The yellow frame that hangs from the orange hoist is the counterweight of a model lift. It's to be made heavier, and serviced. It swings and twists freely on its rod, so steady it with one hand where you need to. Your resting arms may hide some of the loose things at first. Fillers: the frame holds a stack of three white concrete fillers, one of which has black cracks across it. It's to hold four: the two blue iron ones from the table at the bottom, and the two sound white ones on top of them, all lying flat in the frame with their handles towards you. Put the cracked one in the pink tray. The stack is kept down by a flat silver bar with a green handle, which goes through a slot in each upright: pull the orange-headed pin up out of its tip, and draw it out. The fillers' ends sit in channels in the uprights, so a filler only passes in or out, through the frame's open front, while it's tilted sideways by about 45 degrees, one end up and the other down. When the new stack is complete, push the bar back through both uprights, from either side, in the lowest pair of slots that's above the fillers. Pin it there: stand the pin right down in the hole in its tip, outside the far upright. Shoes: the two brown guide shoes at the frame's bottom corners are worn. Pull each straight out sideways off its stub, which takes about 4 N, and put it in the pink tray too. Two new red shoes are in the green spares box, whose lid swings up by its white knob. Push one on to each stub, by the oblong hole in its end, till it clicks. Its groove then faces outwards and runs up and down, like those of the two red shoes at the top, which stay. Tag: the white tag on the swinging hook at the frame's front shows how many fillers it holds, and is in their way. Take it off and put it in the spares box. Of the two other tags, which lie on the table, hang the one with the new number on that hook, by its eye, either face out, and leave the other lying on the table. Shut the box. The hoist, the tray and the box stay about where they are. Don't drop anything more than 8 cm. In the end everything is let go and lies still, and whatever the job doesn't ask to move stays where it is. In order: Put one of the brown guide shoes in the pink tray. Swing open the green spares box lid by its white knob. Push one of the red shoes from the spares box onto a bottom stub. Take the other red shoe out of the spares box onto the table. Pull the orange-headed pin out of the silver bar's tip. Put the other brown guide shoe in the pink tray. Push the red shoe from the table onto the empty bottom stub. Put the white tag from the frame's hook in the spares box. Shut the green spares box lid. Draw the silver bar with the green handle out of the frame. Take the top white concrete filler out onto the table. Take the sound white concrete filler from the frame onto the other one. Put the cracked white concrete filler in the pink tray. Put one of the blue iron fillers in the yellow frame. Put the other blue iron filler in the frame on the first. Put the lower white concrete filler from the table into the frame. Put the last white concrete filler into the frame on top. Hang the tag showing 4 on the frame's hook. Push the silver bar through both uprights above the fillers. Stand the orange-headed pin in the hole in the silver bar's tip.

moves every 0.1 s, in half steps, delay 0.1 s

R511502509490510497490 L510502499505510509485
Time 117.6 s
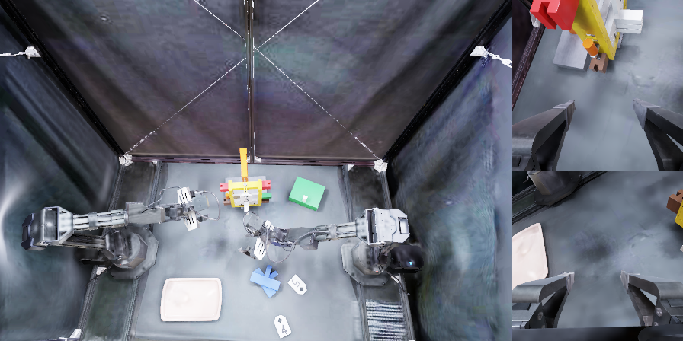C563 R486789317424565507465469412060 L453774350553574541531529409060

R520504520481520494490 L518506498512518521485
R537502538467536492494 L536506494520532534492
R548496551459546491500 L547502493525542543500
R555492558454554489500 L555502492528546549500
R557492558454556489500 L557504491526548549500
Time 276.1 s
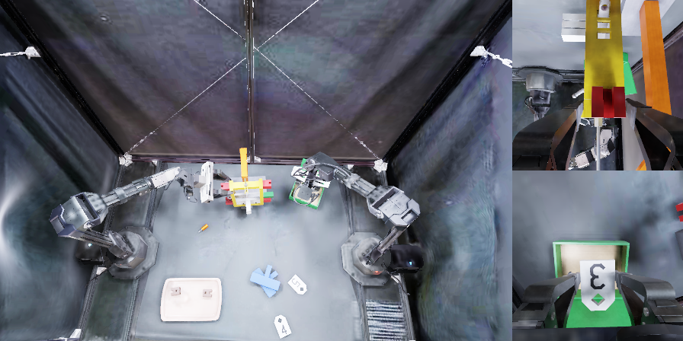C563 R554793375495599490592501461043 L478762364577564507491500600042

R504596498490506499500
R501578490494502499500
R501562488494502499500
R501540488494500499500
R501526490494500499500
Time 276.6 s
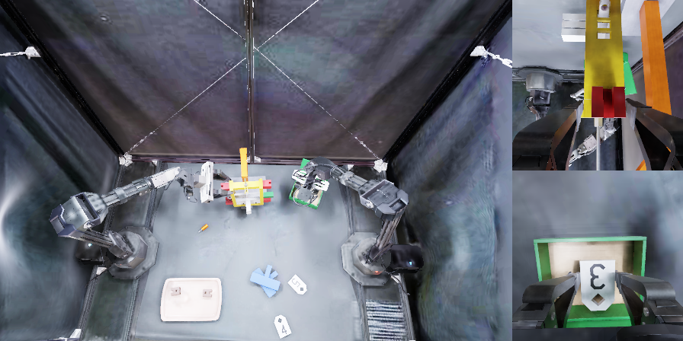C563 R554805376494599489591501459043 L478762364577564507491500600042

R501518490494502497514
R503518488494502497511
R501516488494502497506
R501516490494502497500
R501516488494502497500
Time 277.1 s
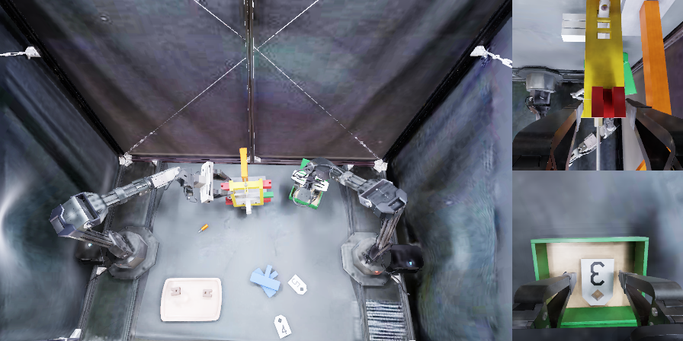C563 R554806376494599488591501459054 L478762364577564507491500600042

R501514490494502499500
R501514490
R501514490
R501514490
R503514490
R503514490
R501512492
R503512492
R503512492
R503510492
R501510494
R501510494
R501510494
R501510494
R501510494
R501510494
R501510494
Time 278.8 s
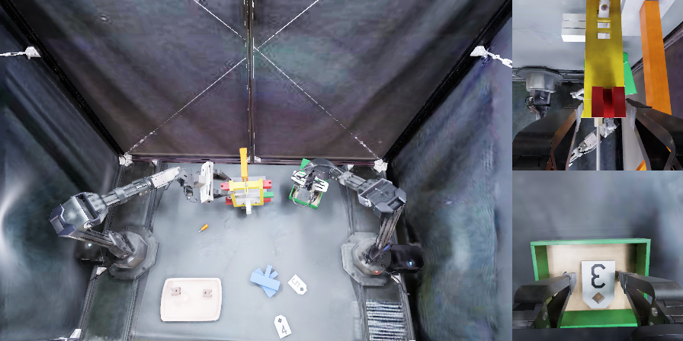C563 R554807375494599487591500459054 L478762364577564507491500600042

R501508494
R502504496
hold
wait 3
R502480498
R502460498
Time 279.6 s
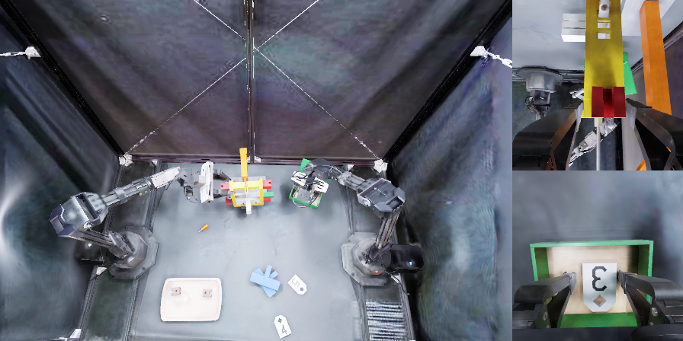C563 R554808374495599485591499459054 L478762364577564507491500600042

R498434502502500500494
R495414511506500501494
R499400526502500504490
R505394542496500504493
R515388559493502505500
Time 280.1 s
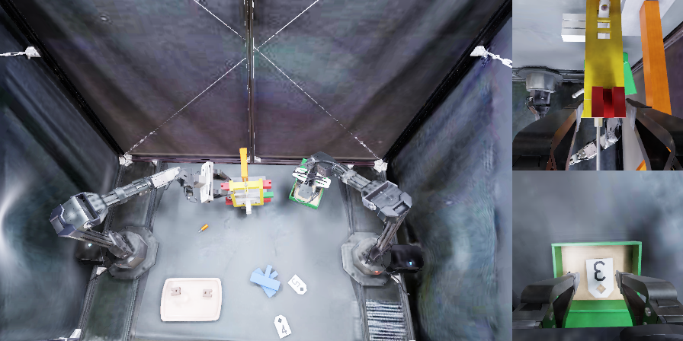C563 R555795375496598482591496459044 L478762364577564507491500600042

R520384570491502507500
R525392574489500509500
R529400577487498510500
R529430573487498510500
R525458564489498507500
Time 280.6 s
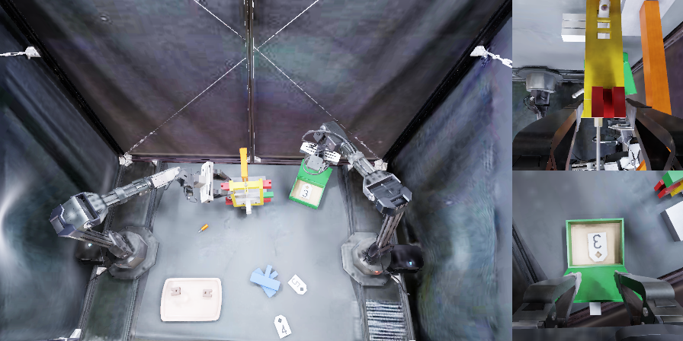C563 R561772391490595471591497459042 L478762364577564507491500600042

R522478552493496507500
R515484543495496507500
R512486533
R507494525496498504500
R506498519496498502500
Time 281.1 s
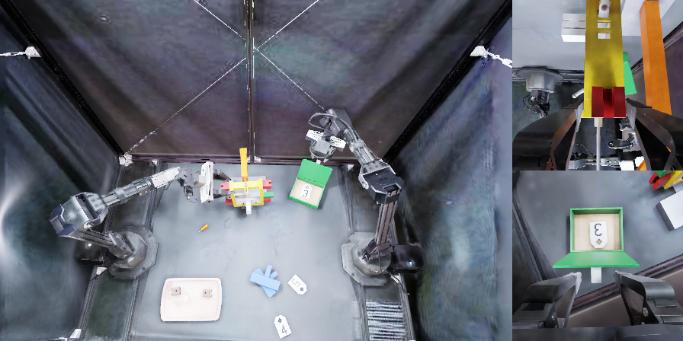C563 R565771399488593465592497460042 L478762364577564507491500600042

R504502518496498502500
R504502516
R504500516498498504500
R504500516498498504500
R504498514
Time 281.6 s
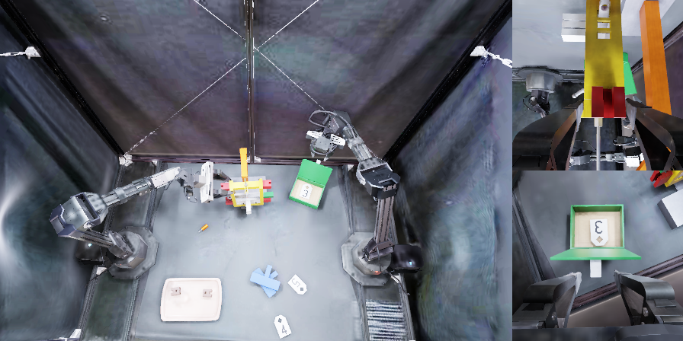C563 R566774401487591461592496461042 L478762364577564507491500600042

R501494510
R501490506
R498488504
R498488504
R498488504
R498488504
R499488506
R498490504
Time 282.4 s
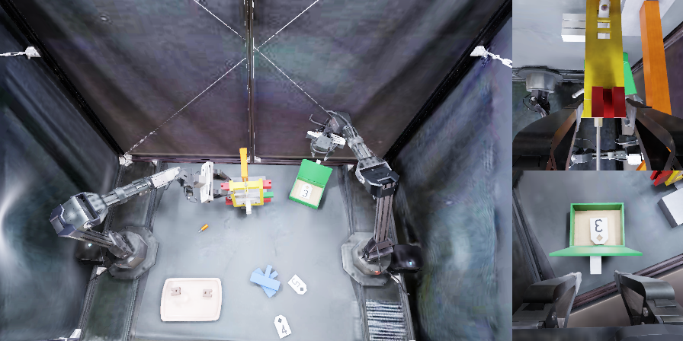C563 R566774403487591460592497461042 L478762364577564507491500600042

R500492504
R500494502
R500494502
R500494502
R500494502
R500494502
R500494502
R500494502
R500496502
hold
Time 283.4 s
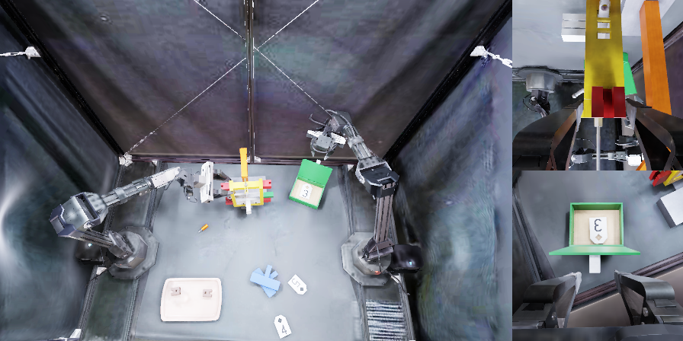C563 R566774403486591460592497461042 L478762364577564507491500600042

hold
R502496500
hold
R502496500
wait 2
R500500498498500500500
R499504494
R497516490496500500500
R496530486494500501500
R497526488494498501500
R492514487498498500500
R488506483502498502500
R488508483
